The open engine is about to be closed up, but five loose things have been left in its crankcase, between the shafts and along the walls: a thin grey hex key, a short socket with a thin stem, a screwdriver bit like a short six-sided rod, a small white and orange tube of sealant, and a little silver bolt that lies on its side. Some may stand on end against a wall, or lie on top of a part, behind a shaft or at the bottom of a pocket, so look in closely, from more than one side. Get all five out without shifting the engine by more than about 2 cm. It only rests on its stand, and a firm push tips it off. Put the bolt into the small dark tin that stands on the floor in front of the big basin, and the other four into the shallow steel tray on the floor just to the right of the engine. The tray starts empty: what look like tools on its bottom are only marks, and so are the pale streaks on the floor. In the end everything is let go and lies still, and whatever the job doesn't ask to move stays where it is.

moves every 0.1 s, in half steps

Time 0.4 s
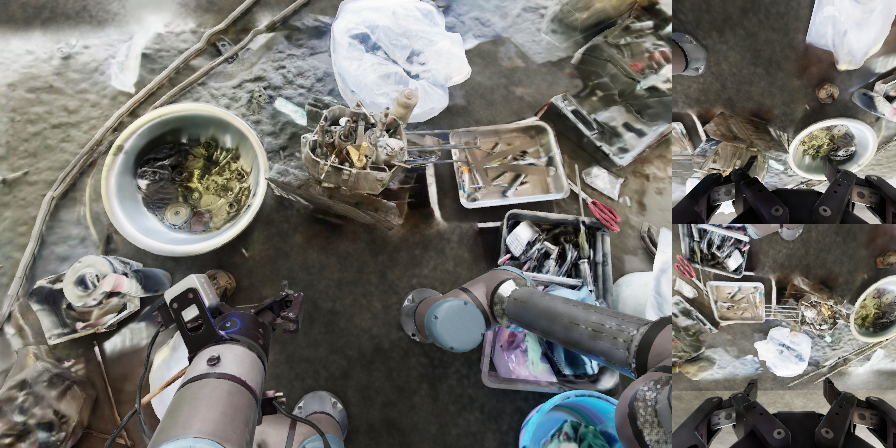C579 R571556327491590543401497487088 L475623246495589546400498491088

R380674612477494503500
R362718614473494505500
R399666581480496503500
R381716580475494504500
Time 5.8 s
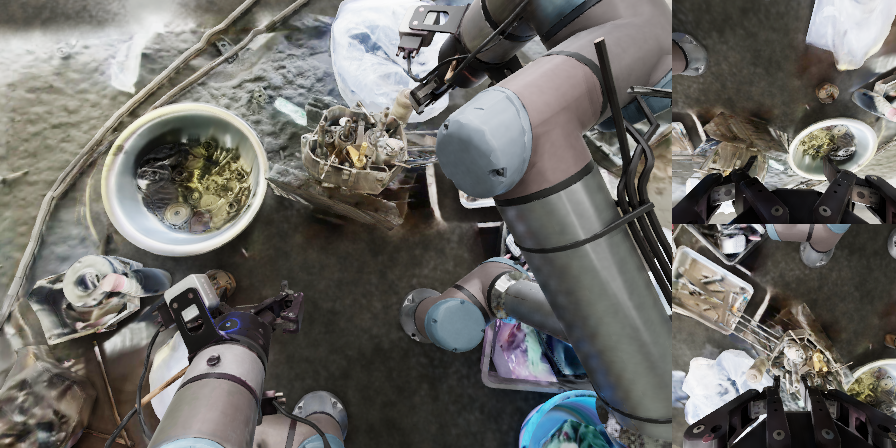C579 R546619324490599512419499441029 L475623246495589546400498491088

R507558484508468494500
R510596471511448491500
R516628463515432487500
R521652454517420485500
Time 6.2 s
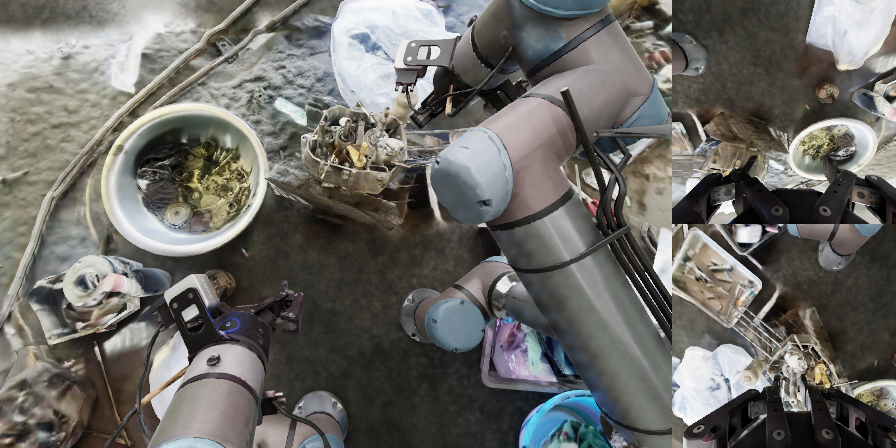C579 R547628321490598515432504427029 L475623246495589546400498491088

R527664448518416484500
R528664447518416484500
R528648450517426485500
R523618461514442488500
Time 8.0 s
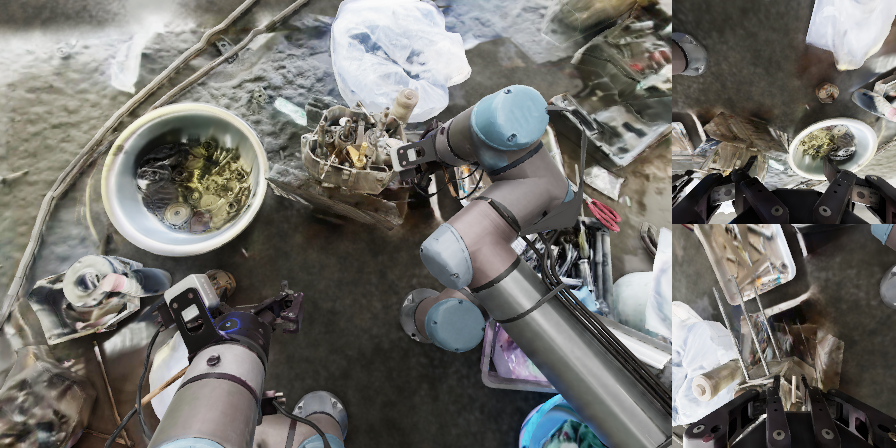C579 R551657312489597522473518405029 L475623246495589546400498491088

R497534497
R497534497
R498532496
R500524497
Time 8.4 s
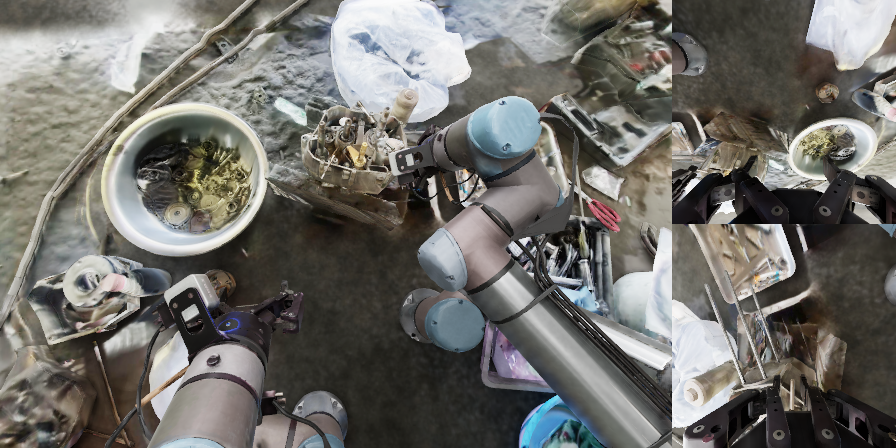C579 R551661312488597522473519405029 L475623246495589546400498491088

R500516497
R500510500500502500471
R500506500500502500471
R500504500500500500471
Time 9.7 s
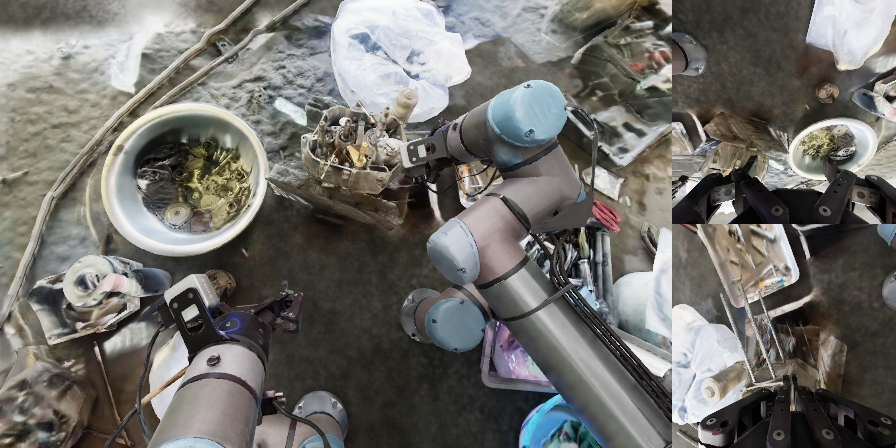C579 R556653314488597523473519406005 L475623246495589546400498491088

R604382541
R616382543
R623386544
R627388546
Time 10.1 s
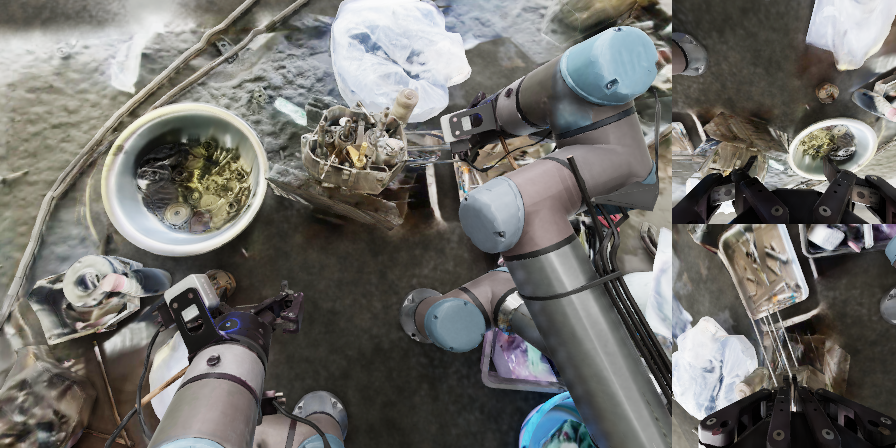C579 R569639319488597522473519406005 L475623246495589546400498491088

R622398543
R616406540
R584432530
R556456520
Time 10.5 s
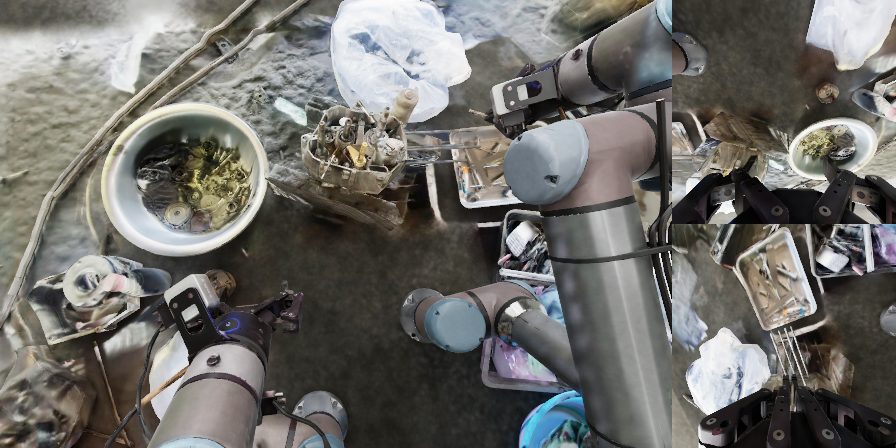C579 R582628324488597522473519406005 L475623246495589546400498491088

R531476510
R516488507
R507494504
hold
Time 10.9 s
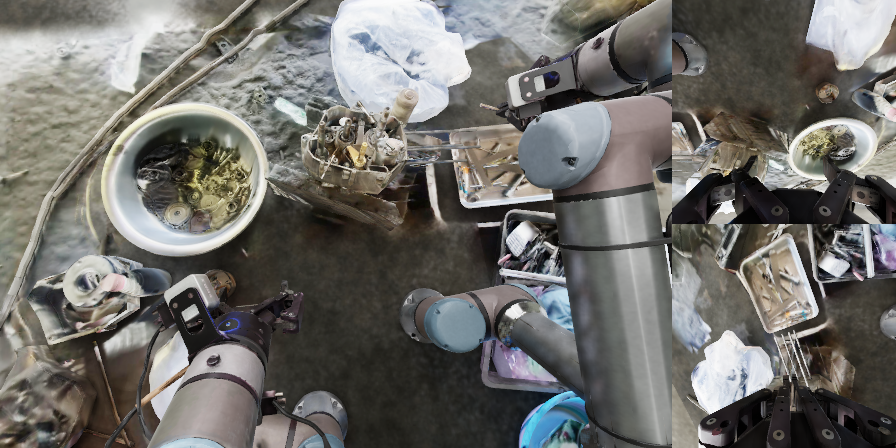C579 R585625325488597522473519406005 L475623246495589546400498491088

hold
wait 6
R504514507499502499495
R522544529498504496495
R550592561497510494495
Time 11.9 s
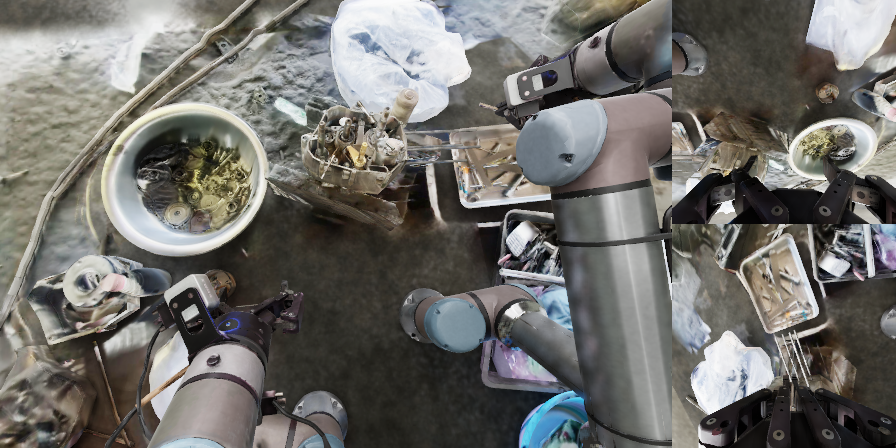C579 R586627327489597522472518406005 L475623246495589546400498491088

R586650589495514490495
R626710605493520487495
R609680583493516490495
R637718574491518489495
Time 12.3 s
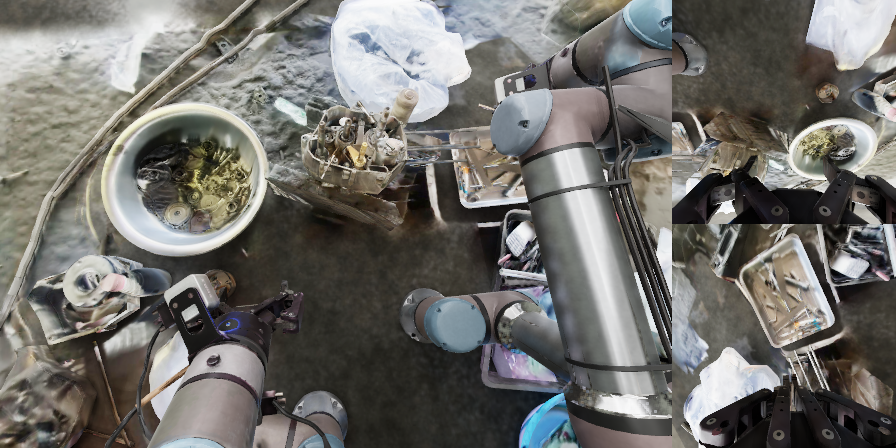C579 R596644337494598521468518407005 L475623246495589546400498491088

R605664546494514492495
R635706534493518490495
R662744512491520489495
R636702502493516490495
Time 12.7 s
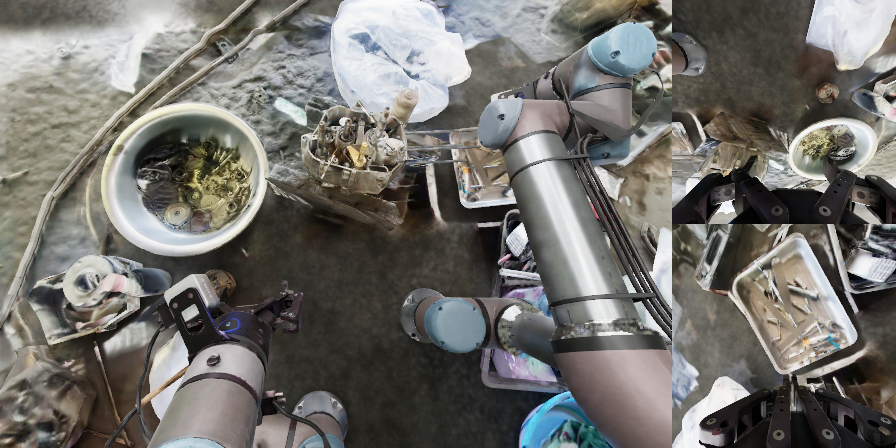C579 R613672343500598517461516409005 L475623246495589546400498491088

R652728476490518490495
R611666473493514493495
R622682453490516493495
R621684436490516493495
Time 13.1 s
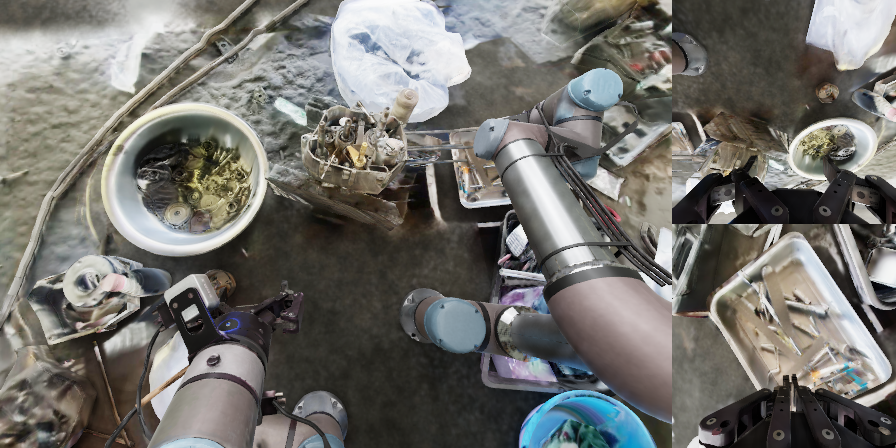C579 R629695340504599514455514412005 L475623246495589546400498491088

R617678426490516493495
R594646432491512495495
R565600449496508496495
R537560466
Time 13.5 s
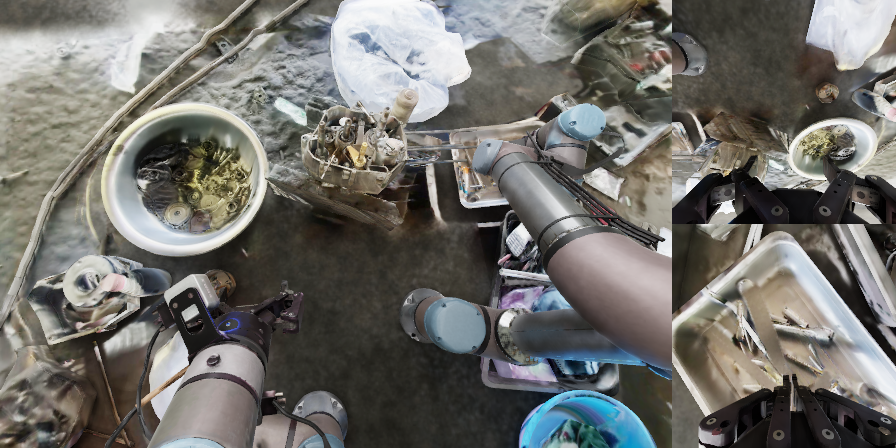C579 R640712333507599510451512414005 L475623246495589546400498491088

R521532481
R510516490
R505508494
R503504497
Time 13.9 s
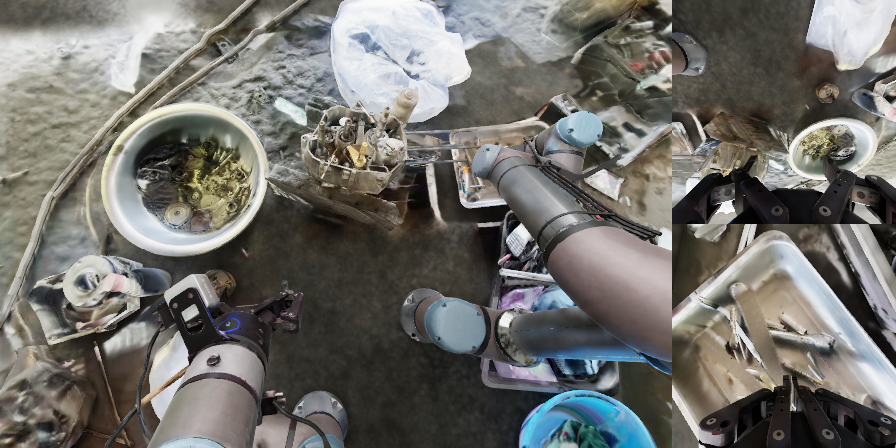C579 R642716331508599510450512414005 L475623246495589546400498491088

R504502498
hold
R503508500
R503516500
R501514499500500500514
R501512499500500500514
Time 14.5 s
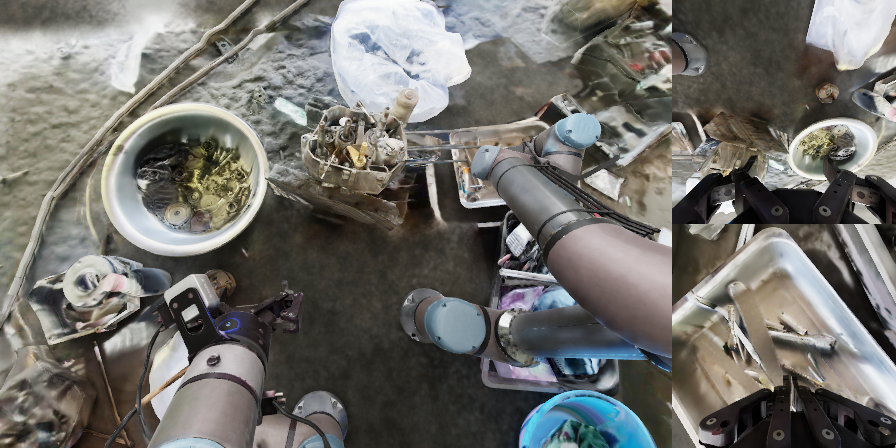C579 R642717331508599510450512414005 L475623246495589546400498491088

R501506499500500500514
R501504499500500500514
R501498499500500500505
R501494499
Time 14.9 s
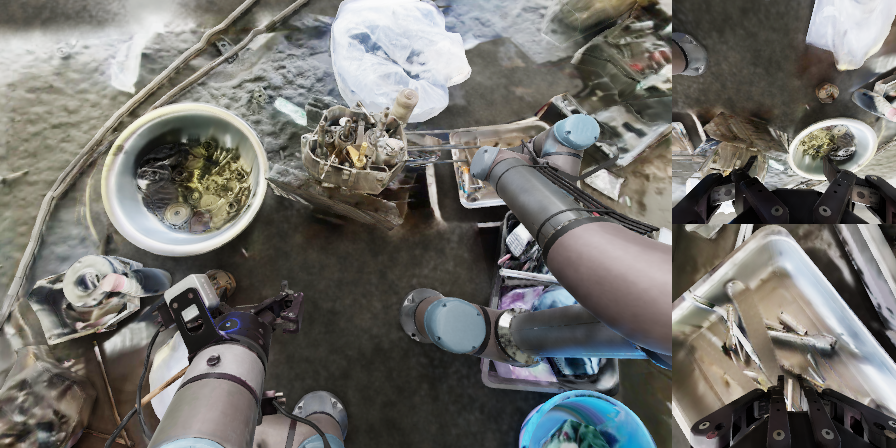C579 R642718331508599510450512414019 L475623246495589546400498491088

R500472500
R500452500
R483412503500500500512
R469382507500500500511
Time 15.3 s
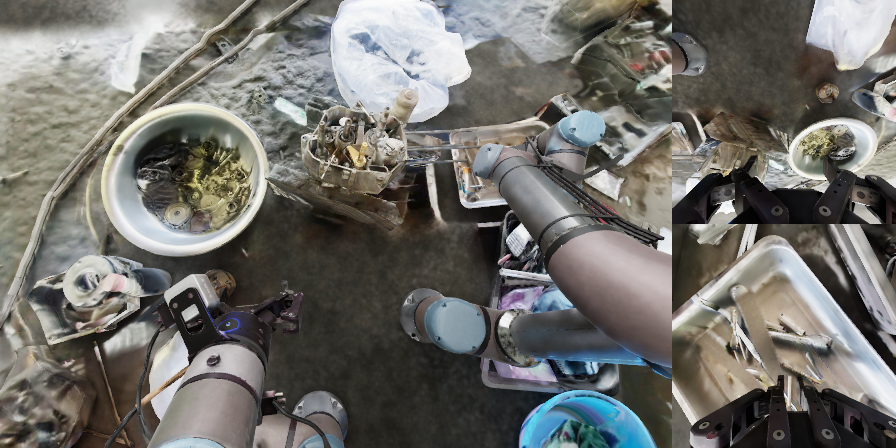C579 R642715331508599509450512414019 L475623246495589546400498491088

R447356510500500500511
R431342512500500500511
R418334514499502501500
R435370510
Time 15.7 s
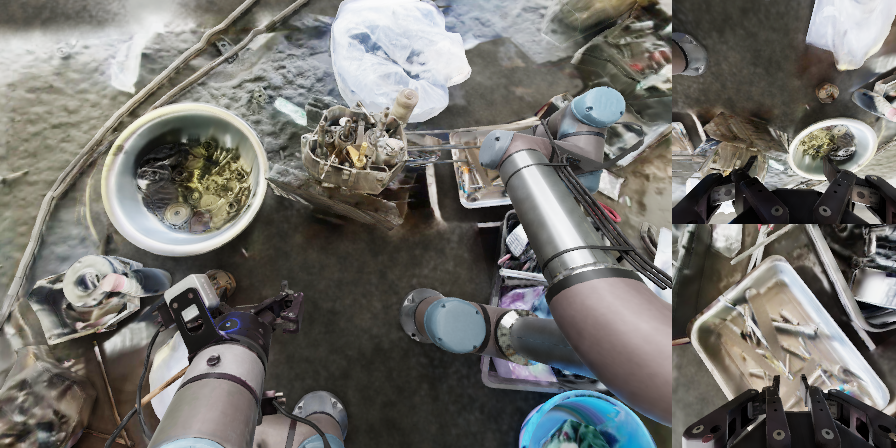C579 R634696332508599509450512414030 L475623246495589546400498491088

R428370509497504503500
R422368509490508507500
R410356511485512510500
R400346513476516516500
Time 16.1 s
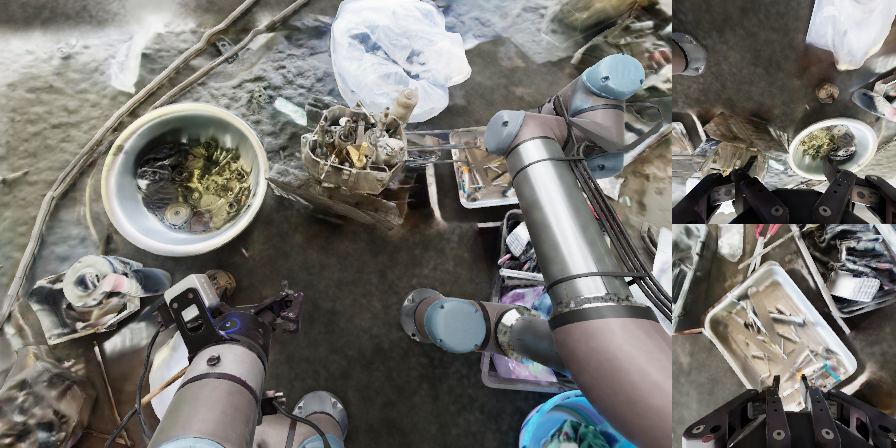C579 R625680334505600505447507415030 L475623246495589546400498491087

R421378508479514513500
R418376508476518516500
R413372508472520518500
R403362510467524524500
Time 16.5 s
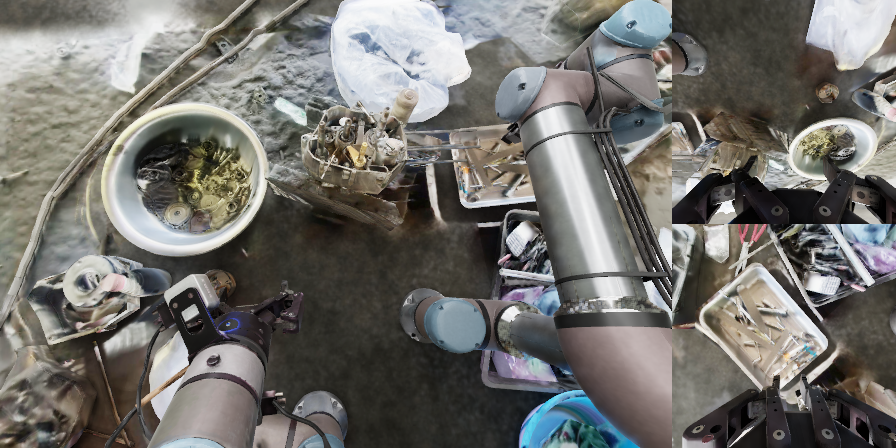C579 R614665335498600495441495419030 L475623246495589546400498491087

R393352512463528525500
R415384508469522521500
R413380508469524521500
R415386508471522519500
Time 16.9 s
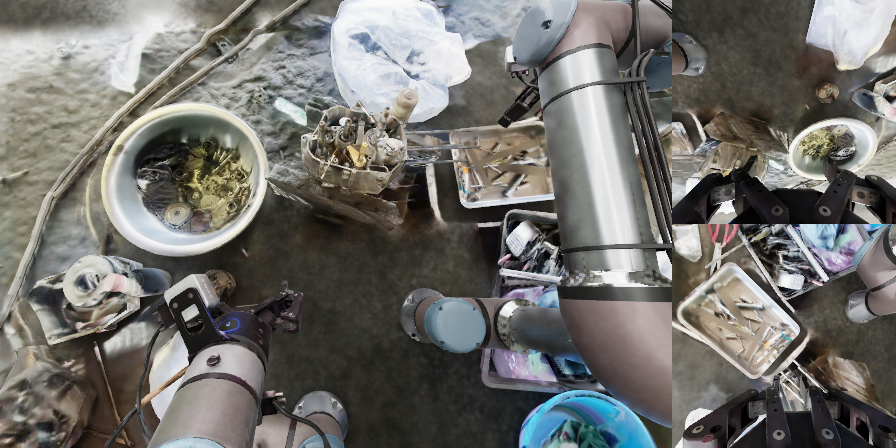C579 R603649336488598482435478427030 L475623246495589546400498491087

R413382508471522519500
R432408508478516515500
R453436506485510510500
R473462502492506506500
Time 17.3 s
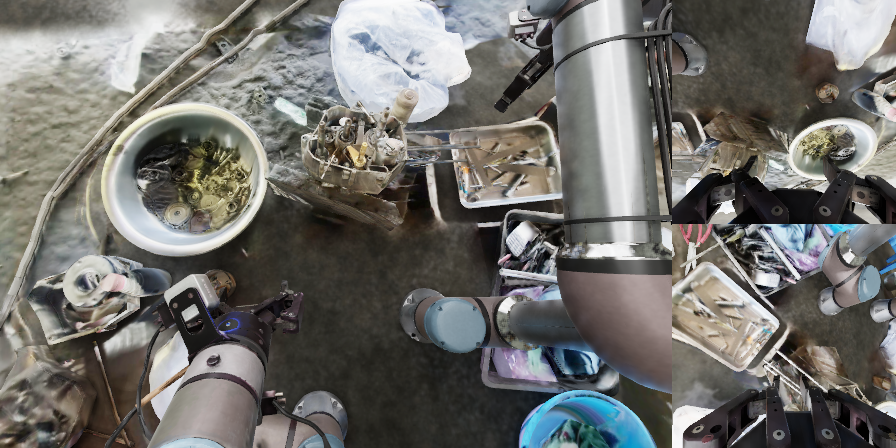C579 R594638337480594474431467435030 L475623246495589546400498491087

R487480502
R494490500
R497494500
hold
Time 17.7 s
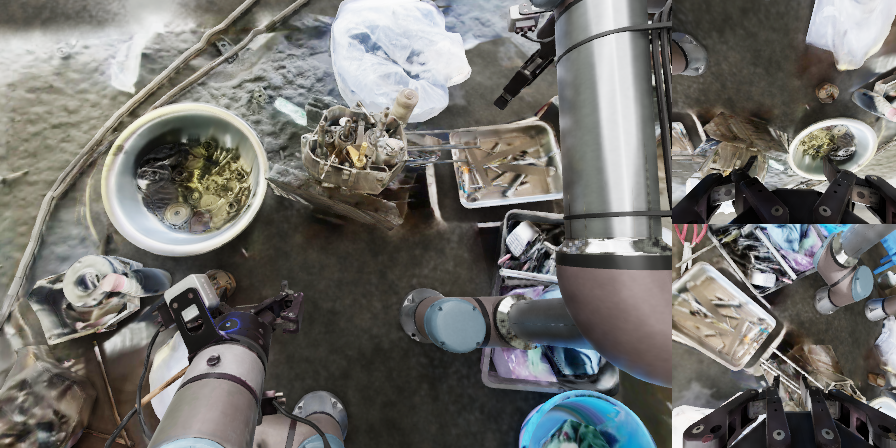C579 R593637337479594473431466436030 L475623246495589546400498491087

hold
R472508515
R400532551
R296566591501500499500
R309562583
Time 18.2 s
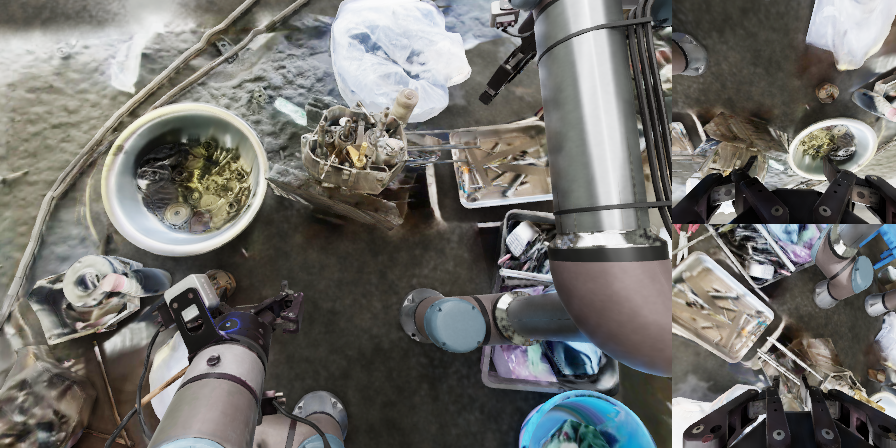C579 R583640343479594473431466436030 L475623246495589546400498491087

R224588589
R283568562
R220586552
R286566532
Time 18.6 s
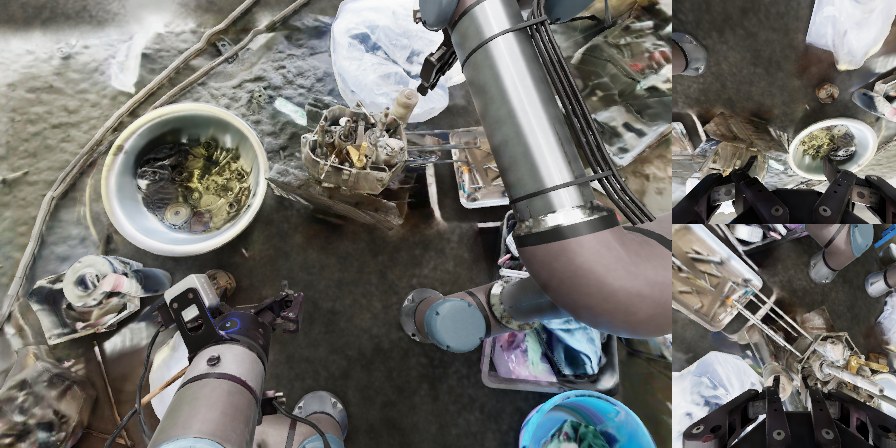C579 R554649352480594473431467436030 L475623246495589546400498491087

R253574517
R285566504
R337550498
R392534495
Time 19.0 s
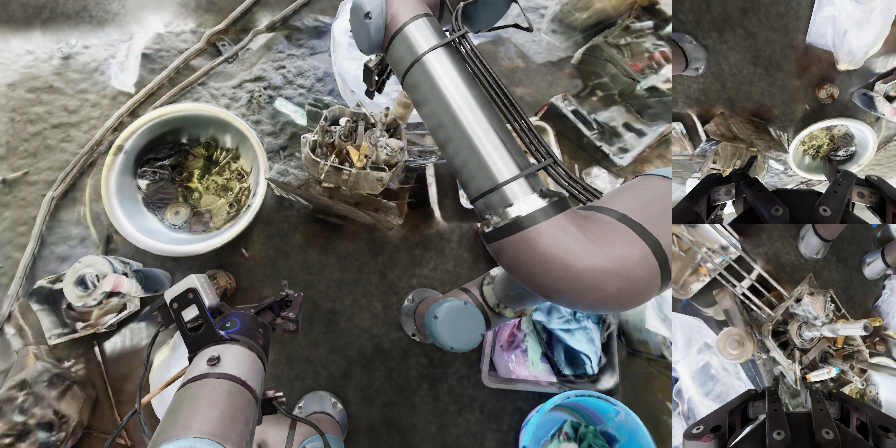C579 R528656353480594473431467436030 L475623246495589546400498491087

R440520496
R472510498
R490506499
hold
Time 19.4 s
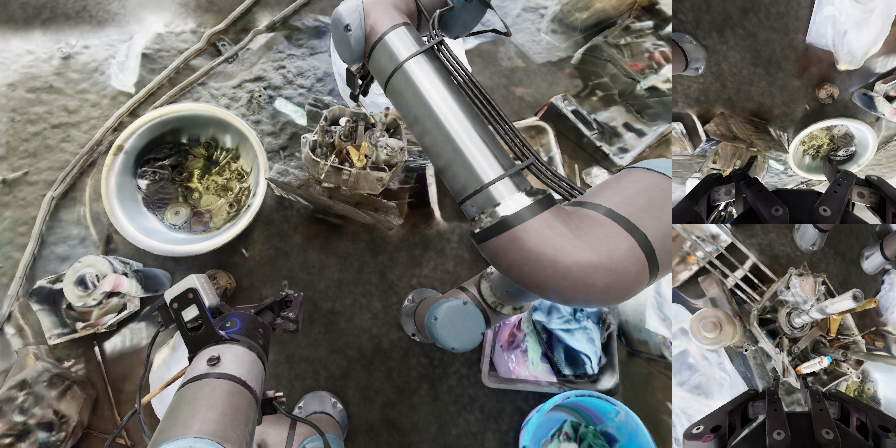C579 R521658353480594473431467436030 L475623246495589546400498491087

R510498501
R513496501
R516496501
R516496501
R516496501
R516496501
R516496501
R516496501
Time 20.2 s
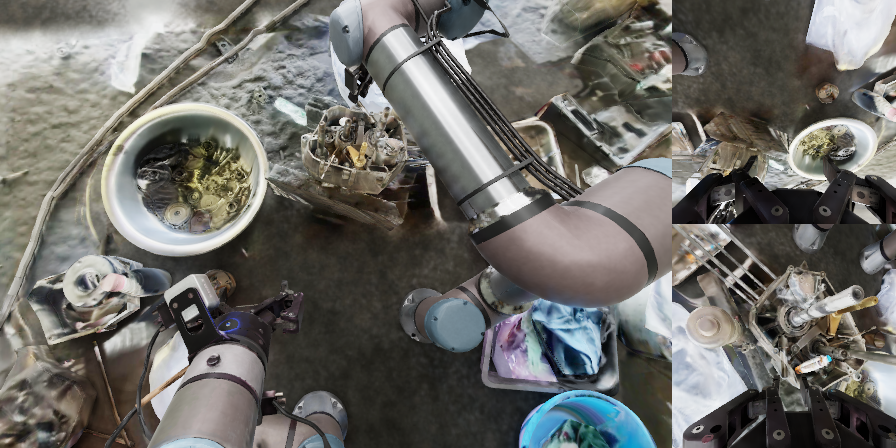C579 R521659353480594473431467436030 L475623246495589546400498491087

R514496502
R510496501
R506496500
hold
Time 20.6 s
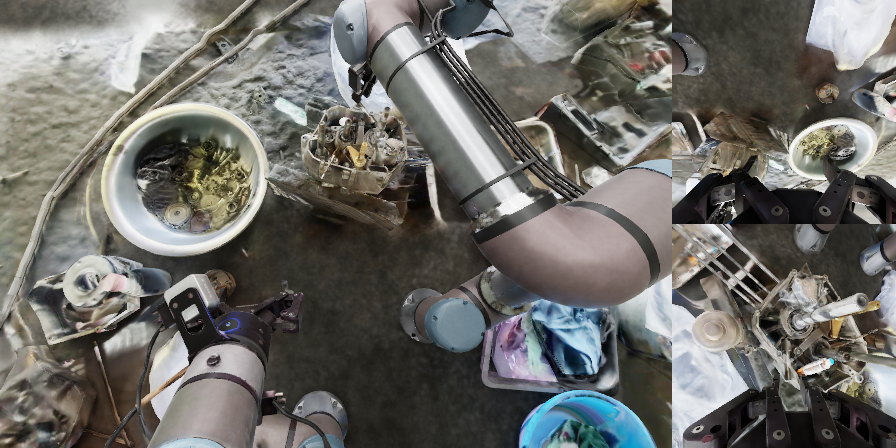C579 R523658353480594473431467436030 L475623246495589546400498491087

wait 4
R499502499504500501500
R498506496510500501500
R500510494516502501500
R500514492521502501500
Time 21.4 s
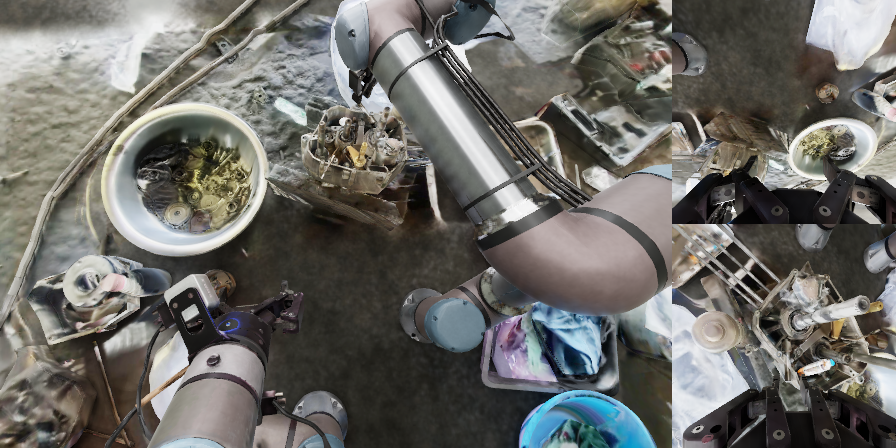C579 R523659352479595476431469435030 L475623246495589546400498491087

R500518492520502499500
R501520493516502501500
R500524494511502500500
R498526496
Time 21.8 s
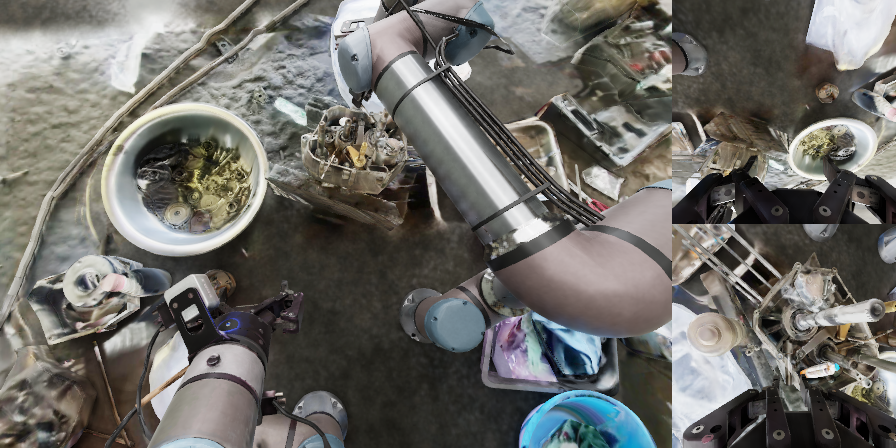C579 R523661351479596483430473433030 L475623246495589546400498491087

R498526496
R497526497
R499520499
R499514499
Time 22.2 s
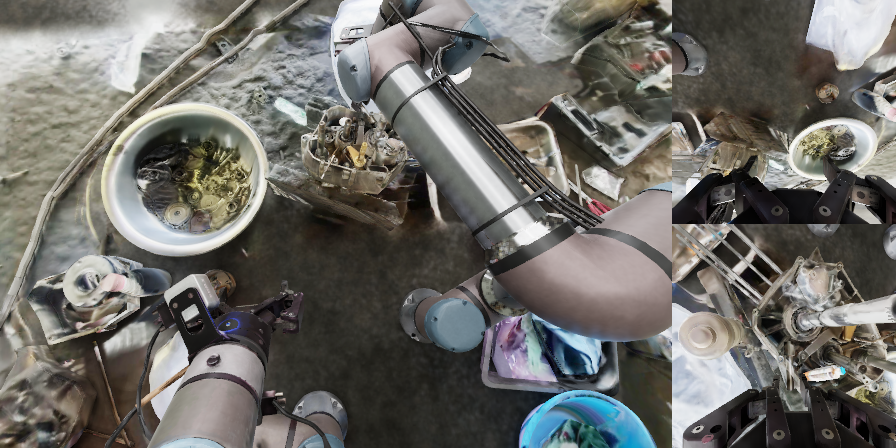C579 R523664351479597484430474433030 L475623246495589546400498491087

R500508500500500500470
R500504500500500500470
R500502500500500500470
hold
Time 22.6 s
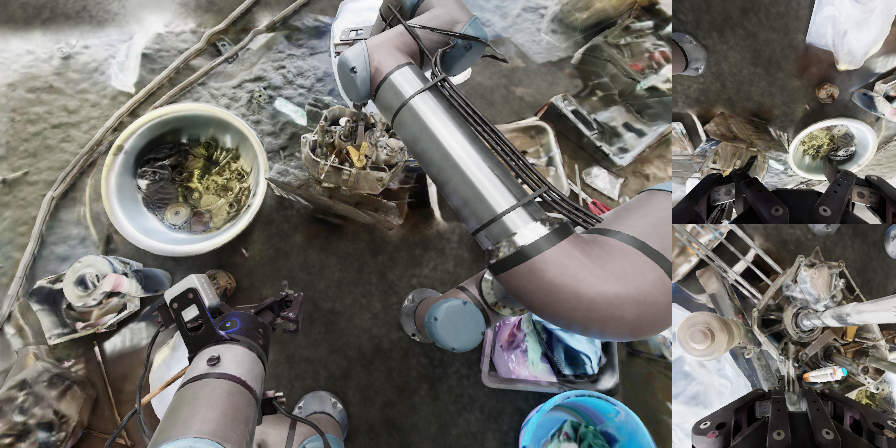C579 R523664351479597485430474433013 L475623246495589546400498491087

R500502500500500500483
R499502501500500500490
R500480503500500500490
R502460507500500500490
R512420519497498500490
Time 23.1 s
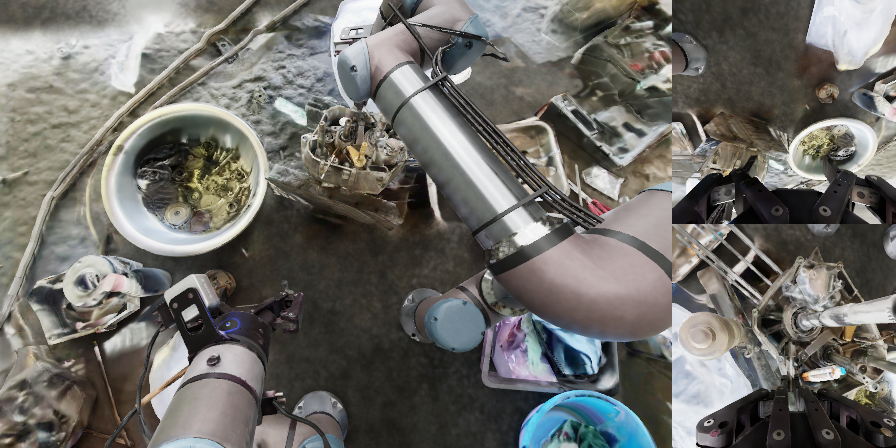C579 R523664351479597484430474433010 L475623246495589546400498491087

R522386532496498499490
R541366553490498496490
R557358568487498493490
R567366577484498491490
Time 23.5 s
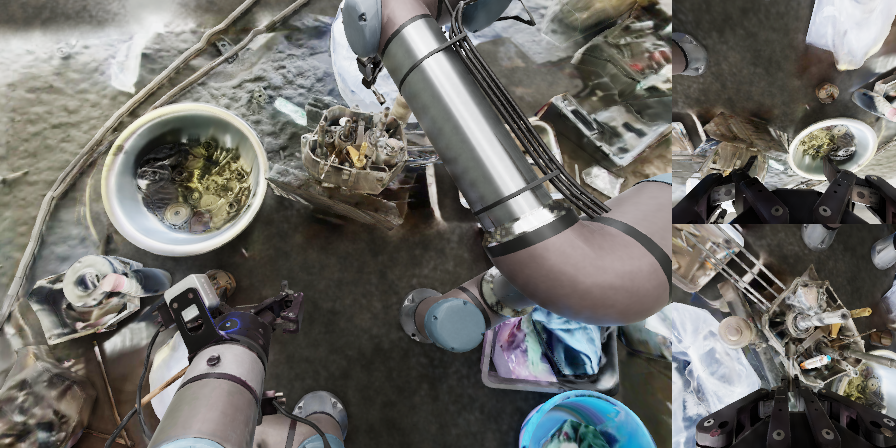C579 R527648357481596481430473434010 L475623246495589546400498491087

R576378583484498491490
R558414563487498493490
R542444543491498495490
R525470523
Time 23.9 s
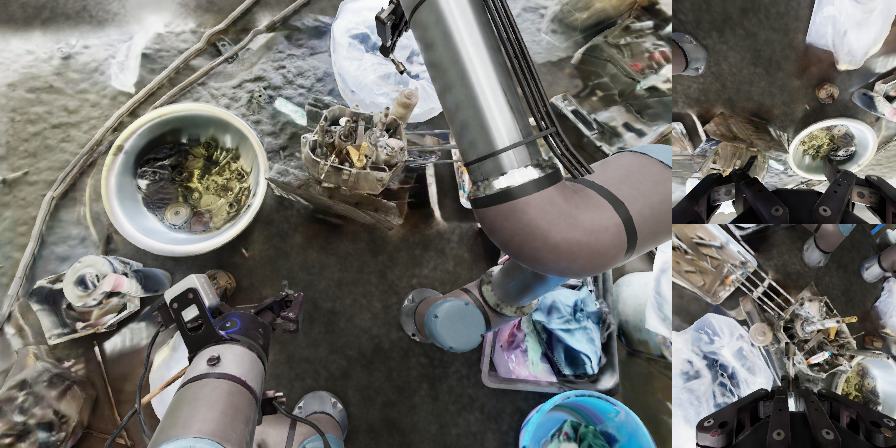C579 R534636365484596476430472434010 L475623246495589546400498491087

R513486512
R506494505
R503498503
hold
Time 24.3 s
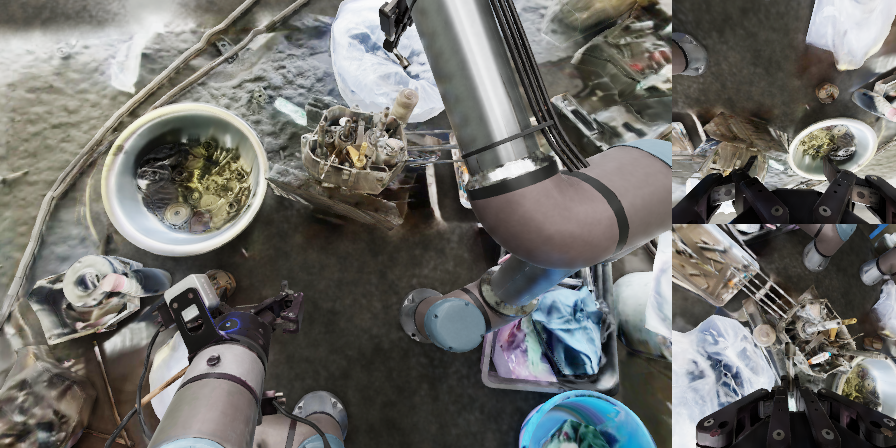C579 R535634366485596475430472434010 L475623246495589546400498491087

hold
hold
R511514505
R546544516
R597594528
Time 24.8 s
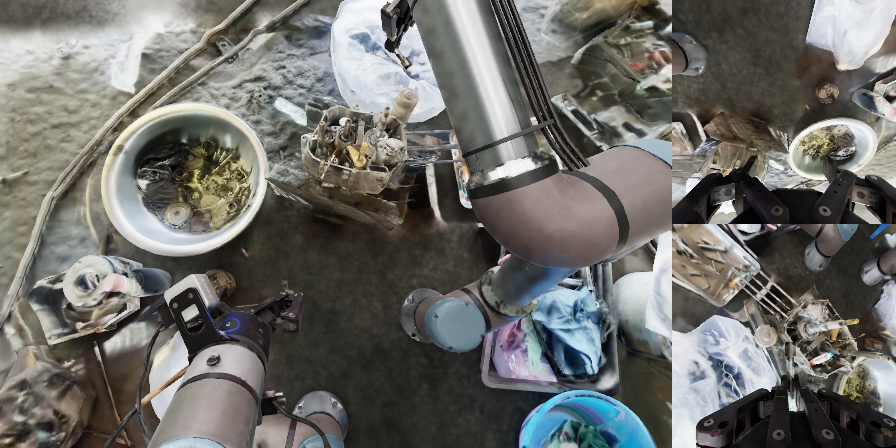C579 R537636367485596475430472434010 L475623246495589546400498491087

R661650533
R723704526501502499490
R689674516
R728704492
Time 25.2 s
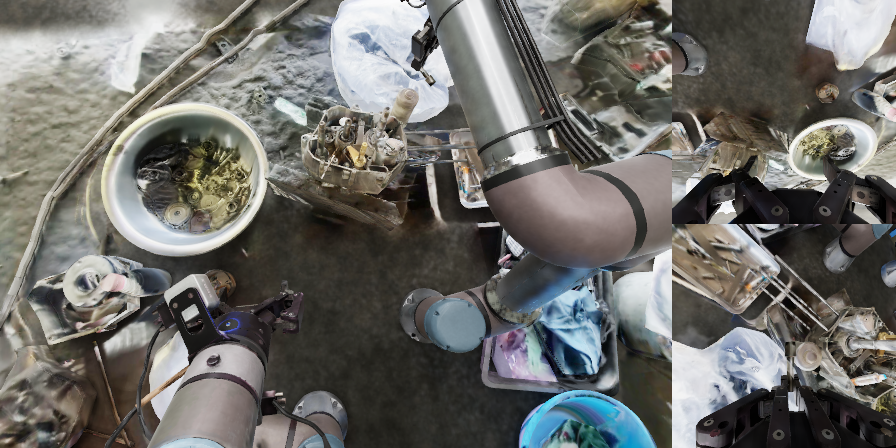C579 R559656370485596475430472435010 L475623246495589546400498491087

R669648484
R710682456499500499490
R660638458
R700674425
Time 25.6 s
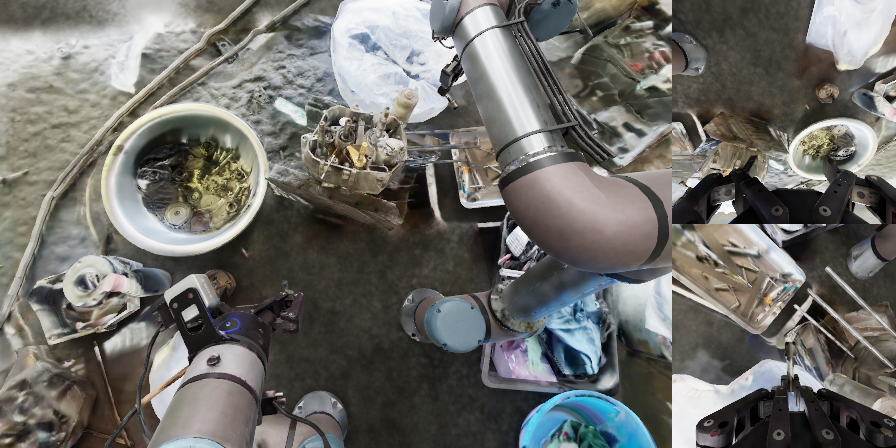C579 R581675368485596475429472435010 L475623246495589546400498491087

R651634436
R500500500
R500500500
R469472509
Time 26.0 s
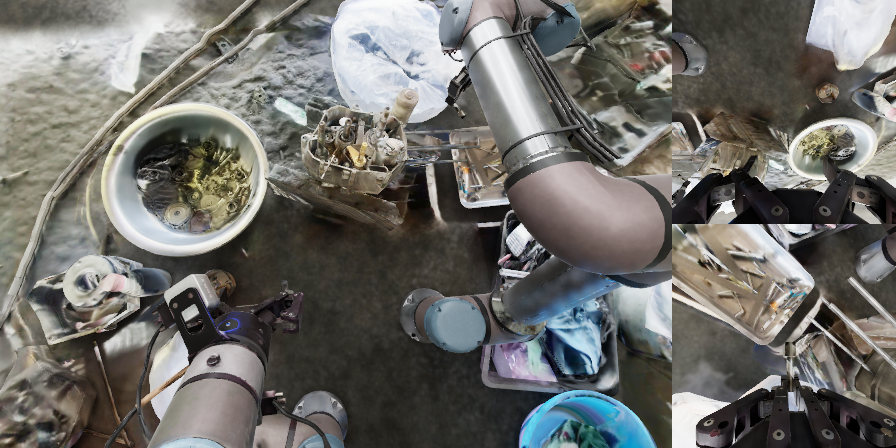C579 R587680366486596475429472435010 L475623246495589546400498491087

R468472511
R480484506
R489492503
R493496502
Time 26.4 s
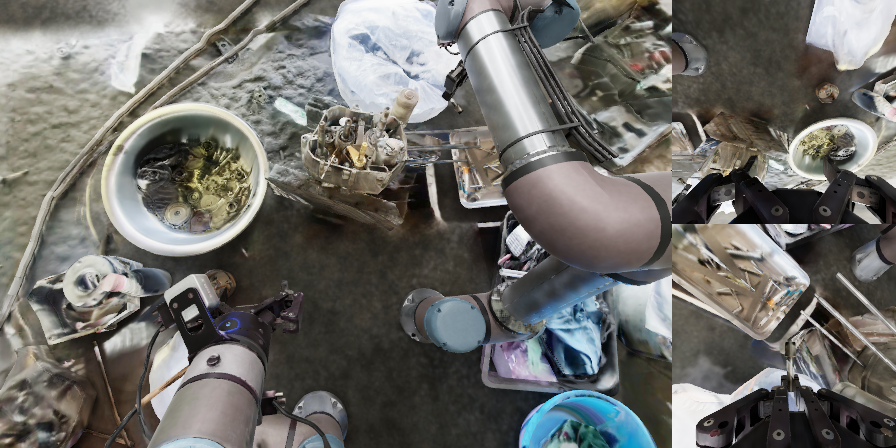C579 R583677367486596475429472435010 L475623246495589546400498491087

R494498500
hold
hold
hold
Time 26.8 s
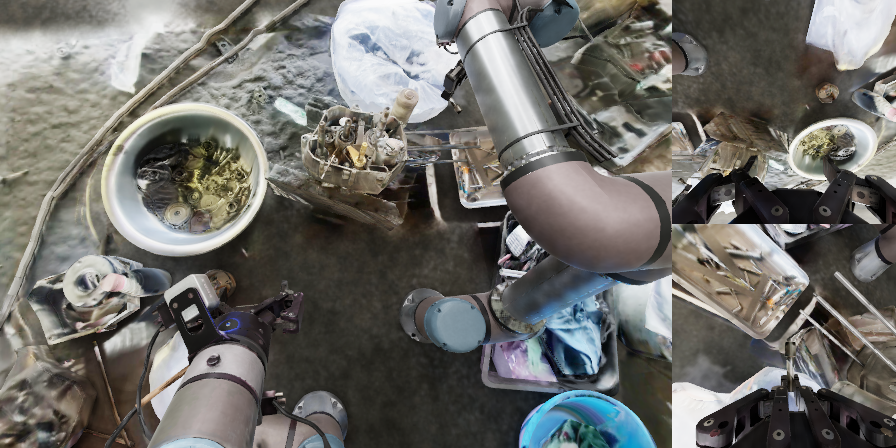C579 R583677367486596475429472435010 L475623246495589546400498491087

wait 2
R514492497
R527484492
R552464486
R576448481
R593434475
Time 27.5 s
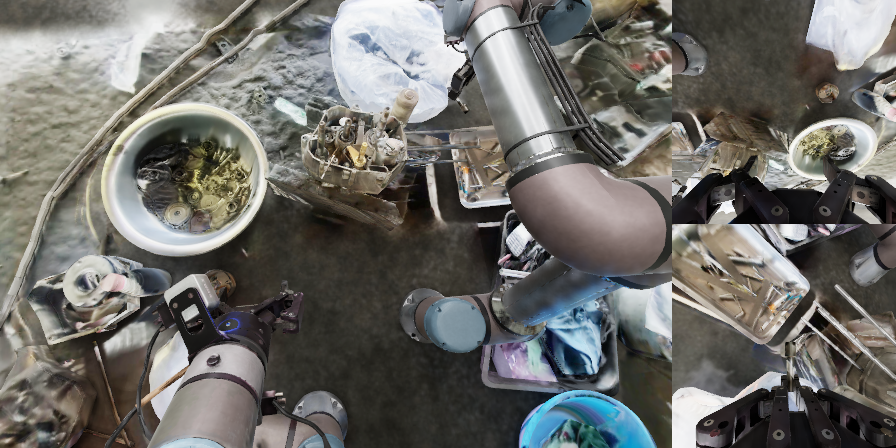C579 R588674366486596474429472435010 L475623246495589546400498491087

R604428471
R594434473
R583442476
R557458483
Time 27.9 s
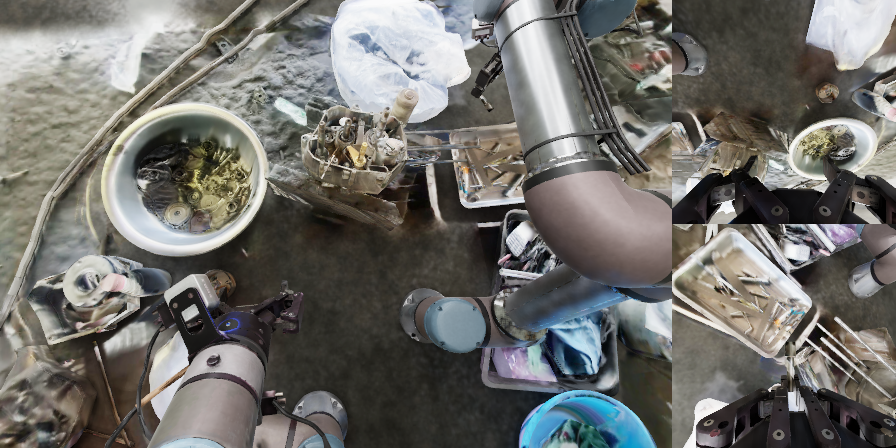C579 R599666362485596474429472435010 L475623246495589546400498491087

R538472489
R522484494
R511490497
R507494498
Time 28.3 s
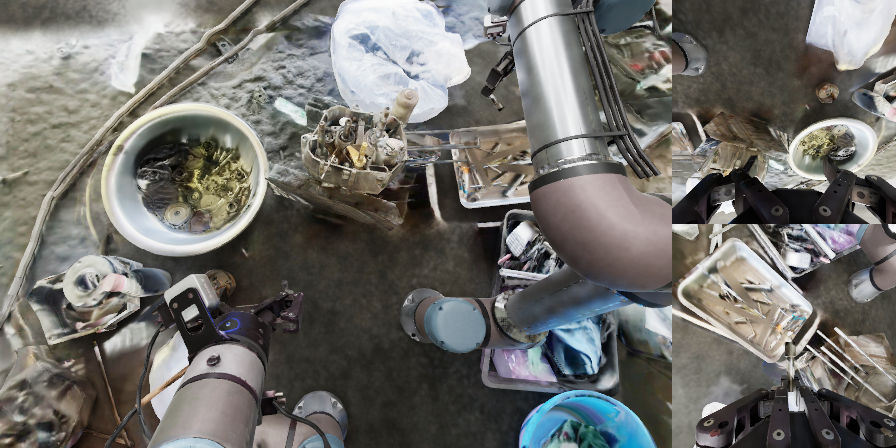C579 R602664361485596474429472435010 L475623246495589546400498491087

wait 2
R496502502
R496502502
R496502502
R496502502
R496502502
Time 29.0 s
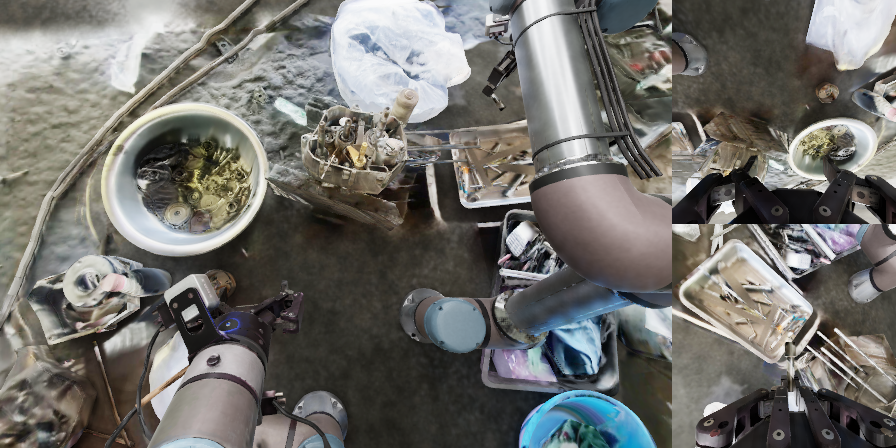C579 R603663361486596475429472435010 L475623246495589546400498491087

R497502500
hold
R506518497
R525558488
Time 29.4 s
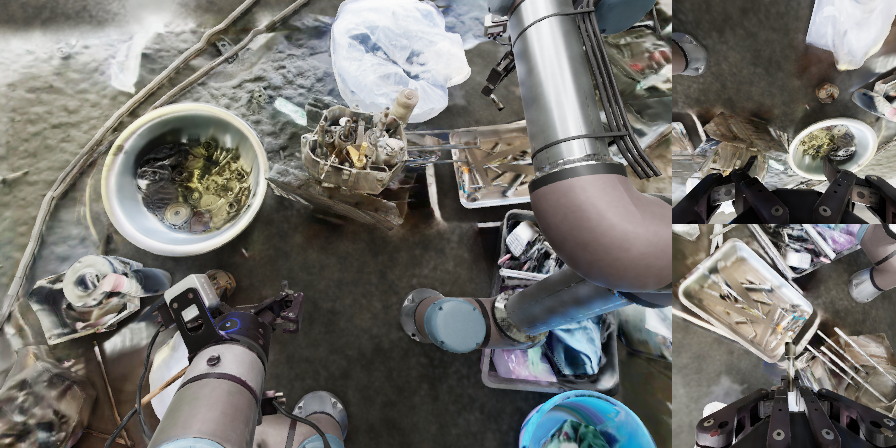C579 R603664361486596475429472435010 L475623246495589546400498491087

R550614473
R578674450
R600722421497500500490
R583686430
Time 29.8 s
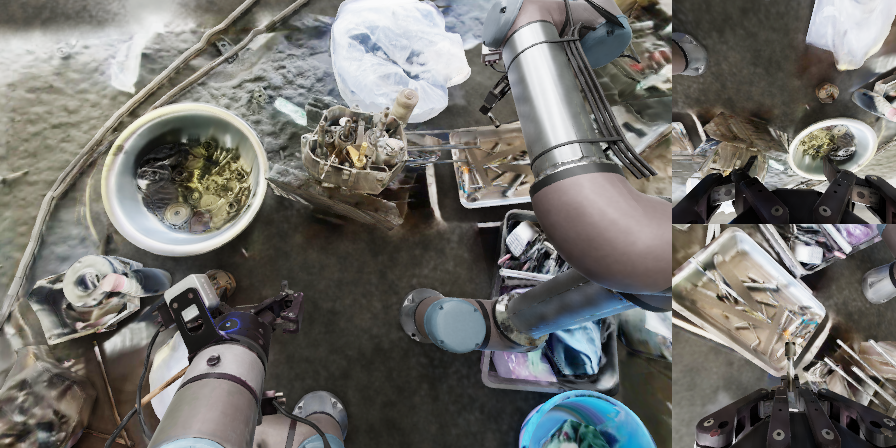C579 R610682357486596475429472435010 L475623246495589546400498491087

R585698407
R580694389
R574686380497498500490
R560654392
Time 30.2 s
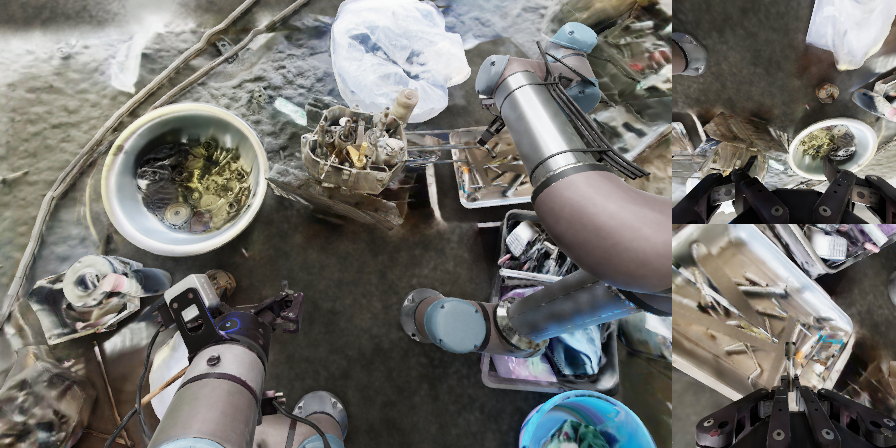C579 R620705345486595474429471435010 L475623246495589546400498491087

R542606421
R524564451
R513534474
R507518487
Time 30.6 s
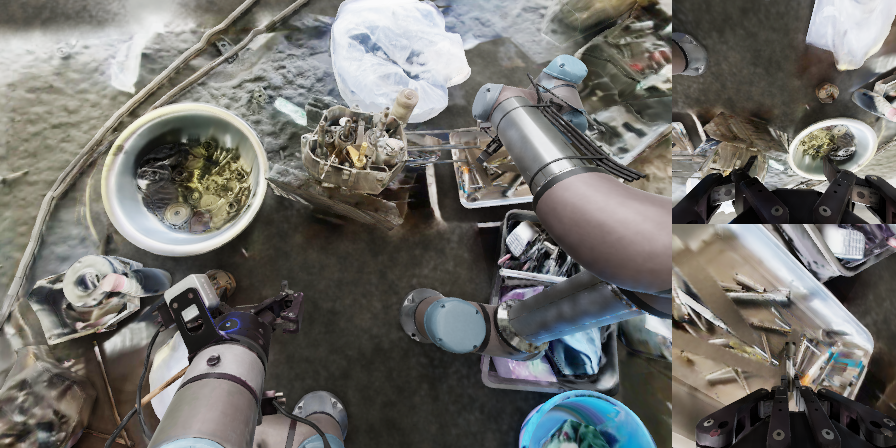C579 R623714338486595473430471435010 L475623246495589546400498491087

R505510494
R504506496
R503504497
R503502497
R504502498
R504502498
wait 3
R503510500
R501518499
